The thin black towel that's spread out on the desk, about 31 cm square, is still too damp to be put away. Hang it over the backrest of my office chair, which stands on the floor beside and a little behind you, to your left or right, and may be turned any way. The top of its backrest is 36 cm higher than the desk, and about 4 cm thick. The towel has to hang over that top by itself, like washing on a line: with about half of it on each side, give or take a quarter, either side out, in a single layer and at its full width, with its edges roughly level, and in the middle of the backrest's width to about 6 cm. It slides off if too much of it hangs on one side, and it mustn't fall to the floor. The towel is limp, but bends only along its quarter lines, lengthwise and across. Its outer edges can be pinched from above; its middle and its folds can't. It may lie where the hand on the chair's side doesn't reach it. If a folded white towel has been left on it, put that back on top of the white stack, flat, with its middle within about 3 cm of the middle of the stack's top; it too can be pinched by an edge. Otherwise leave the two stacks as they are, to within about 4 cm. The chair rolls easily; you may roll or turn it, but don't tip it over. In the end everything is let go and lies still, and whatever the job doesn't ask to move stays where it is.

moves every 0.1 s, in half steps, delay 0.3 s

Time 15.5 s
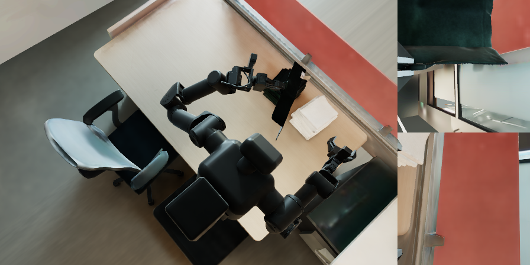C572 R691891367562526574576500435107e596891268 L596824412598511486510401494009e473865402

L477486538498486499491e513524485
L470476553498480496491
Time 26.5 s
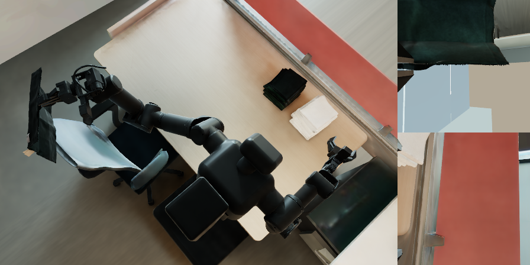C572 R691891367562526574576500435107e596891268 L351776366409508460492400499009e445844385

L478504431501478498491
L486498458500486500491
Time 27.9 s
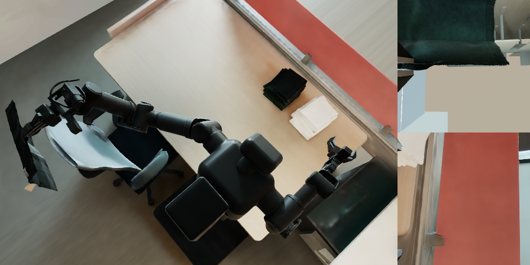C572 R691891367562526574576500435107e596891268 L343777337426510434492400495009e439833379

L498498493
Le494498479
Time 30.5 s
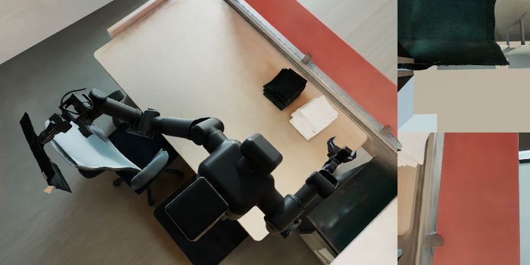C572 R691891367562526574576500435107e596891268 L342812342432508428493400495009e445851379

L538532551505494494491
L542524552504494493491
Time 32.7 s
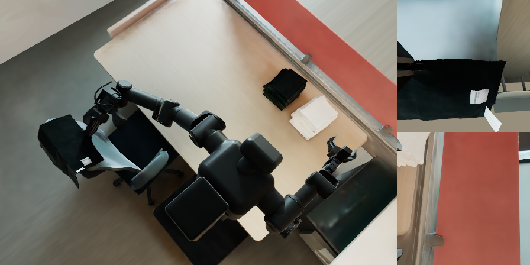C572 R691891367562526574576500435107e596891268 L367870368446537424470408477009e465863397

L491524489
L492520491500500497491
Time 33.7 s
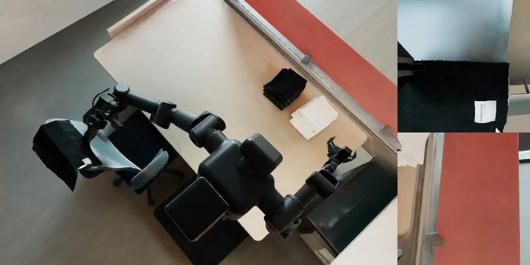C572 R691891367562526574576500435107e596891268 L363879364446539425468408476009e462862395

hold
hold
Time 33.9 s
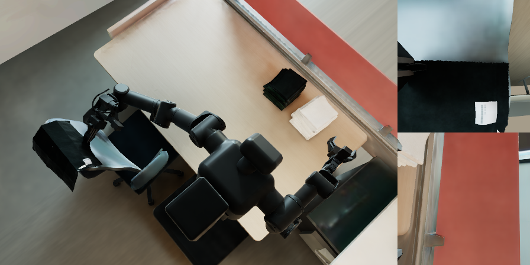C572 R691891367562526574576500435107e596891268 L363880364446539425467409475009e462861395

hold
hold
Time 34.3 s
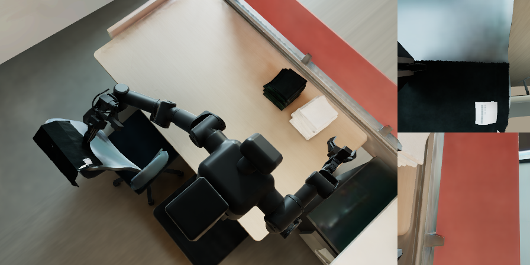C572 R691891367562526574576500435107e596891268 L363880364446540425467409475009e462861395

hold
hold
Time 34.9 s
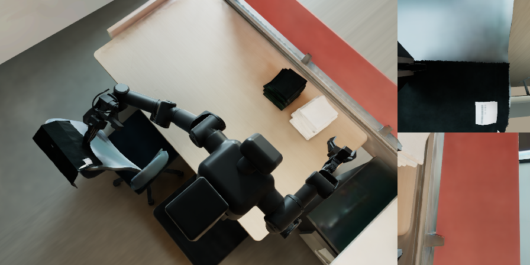C572 R691891367562526574576500435107e596891268 L363880364446540426467409475009e462861396

hold
hold
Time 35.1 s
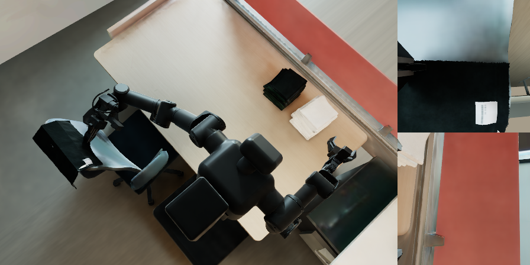C572 R691891367562526574576500435107e596891268 L363880364446540426467409475009e462861396

L500500500501500498536
L500500500501500498536
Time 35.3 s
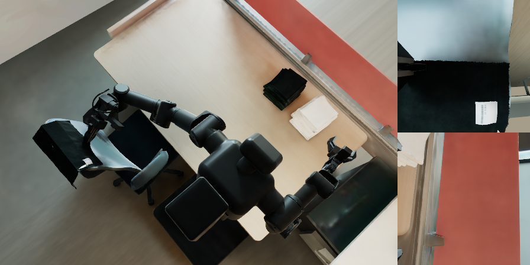C572 R691891367562526574576500435107e596891268 L363880364446540426467409475009e462861396

L498498499500500500529
L498498499500500500511
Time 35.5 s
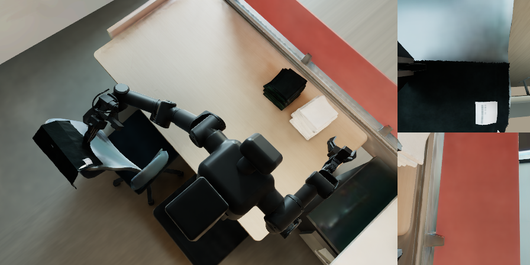C572 R691891367562526574576500435107e596891268 L363880364447540426466409475015e462861396

hold
hold
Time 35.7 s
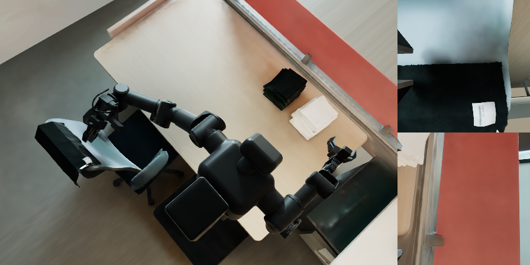C572 R691891367562526574576500435107e596891268 L363880364447540426466409475043e462861396

hold
hold
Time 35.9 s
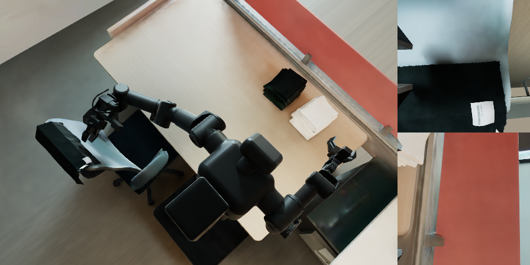C572 R691891367562526574576500435107e596891268 L363880364447541426466409475044e462861396

hold
hold
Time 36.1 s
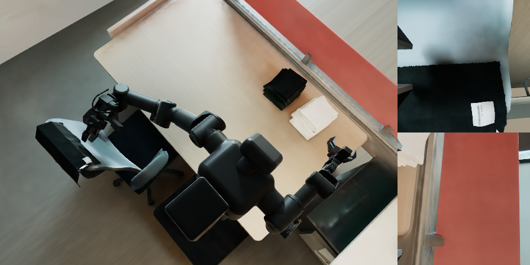C572 R691891367562526574576500435107e596891268 L363880364447541426466409475044e462861396

L509492513
L519486527
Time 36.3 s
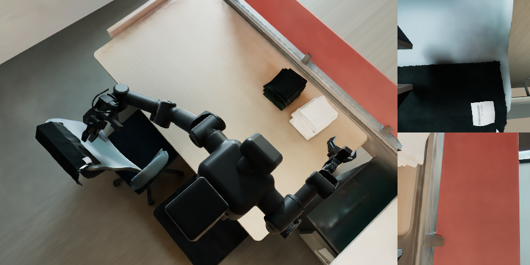C572 R691891367562526574576500435107e596891268 L363880364447541426466409475044e462861396

L529482543
L533480547
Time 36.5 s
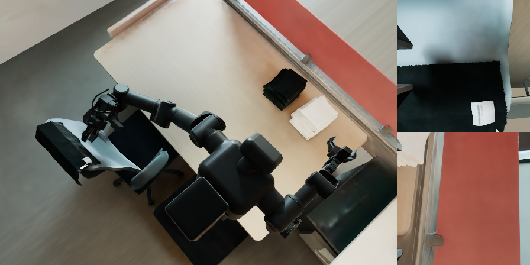C572 R691891367562526574576500435107e596891268 L364879366447540425466409475044e463861396

L529482543
L517492526
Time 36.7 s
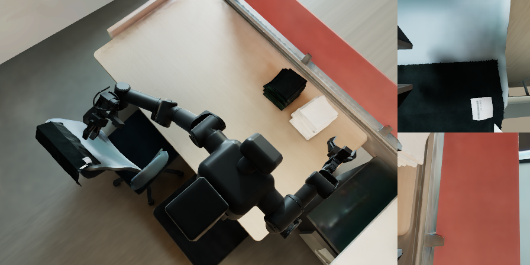C572 R691891367562526574576500435107e596891268 L366877369447540425466409475044e465861398

L514494520
L516492522
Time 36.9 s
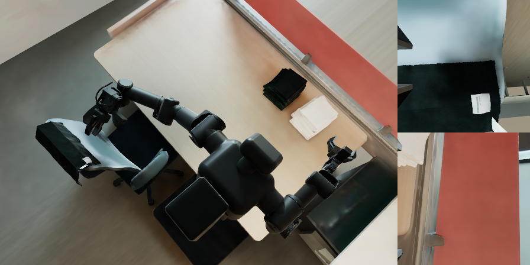C572 R691891367562526574576500435107e596891268 L369875373447540425466409475044e466861400

L516492522
L513492519
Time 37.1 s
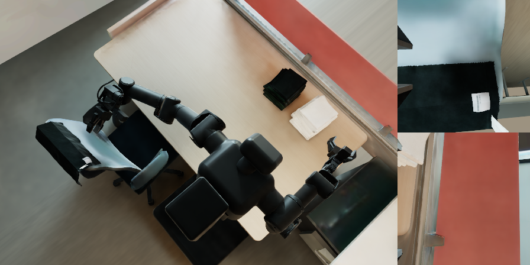C572 R691891367562526574576500435107e596891268 L371874375447540426466409475044e468861401

L510494516
L509496513
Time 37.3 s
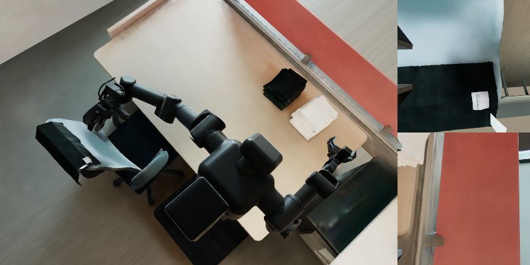C572 R691891367562526574576500435107e596891268 L372873377447540426466409475044e469861403

L509496513
L508496512e512492516
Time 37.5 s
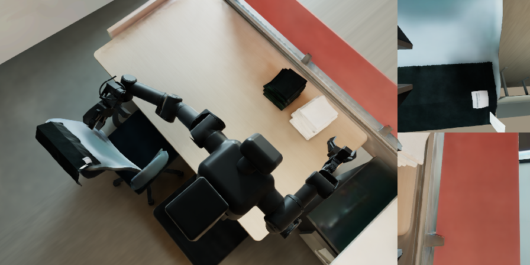C572 R691891367562526574576500435107e596891268 L373872378447540426466409475044e469860403

L508496512e512492516
L506502508
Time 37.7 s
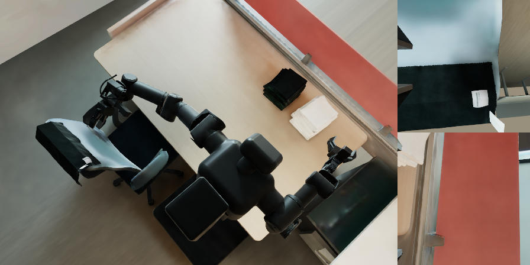C572 R691891367562526574576500435107e596891268 L374871379447540426466409475044e470860404

L505504504
hold
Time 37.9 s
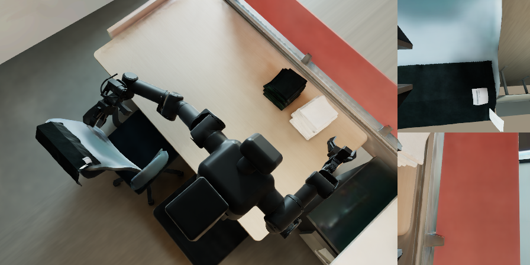C572 R691891367562526574576500435107e596891268 L374871380447540426467409475044e471859405

hold
hold
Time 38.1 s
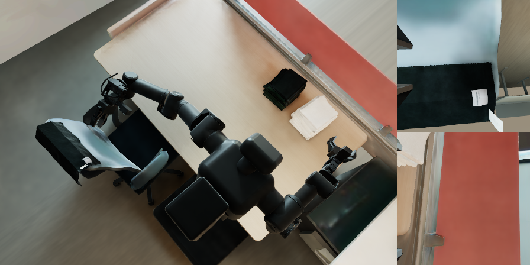C572 R691891367562526574576500435107e596891268 L375871381447540426467409474044e471859406

hold
hold
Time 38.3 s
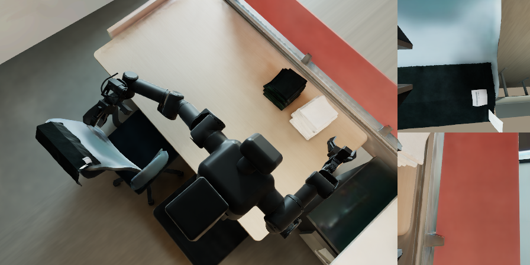C572 R691891367562526574576500435107e596891268 L375871381447540426467409474044e471859406

hold
hold
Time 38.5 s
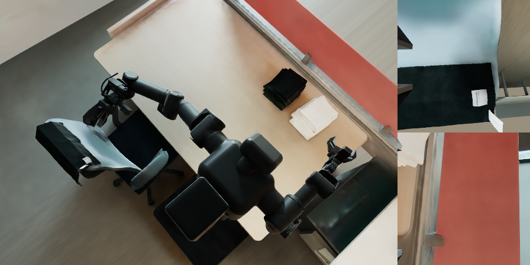C572 R691891367562526574576500435107e596891268 L375871381447541426466409475044e471859406

hold
hold
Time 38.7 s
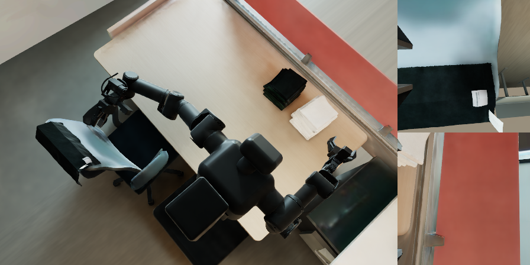C572 R691891367562526574576500435107e596891268 L375871381447541426466409475044e472859406

hold
hold
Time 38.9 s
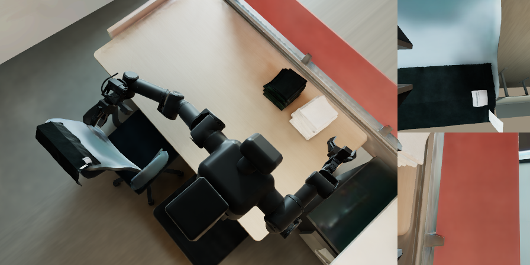C572 R691891367562526574576500435107e596891268 L375871381447541426466409475044e472859406

hold
hold
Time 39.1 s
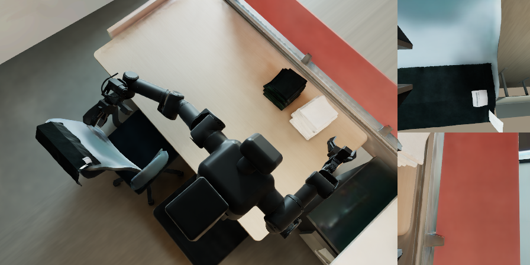C572 R691891367562526574576500435107e596891268 L375871381447541426466409475044e472859406

hold
hold
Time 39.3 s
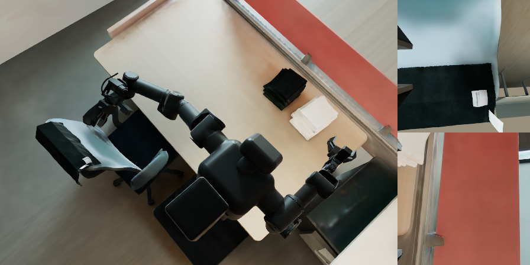C572 R691891367562526574576500435107e596891268 L375871381447541426466409475044e472859406

done
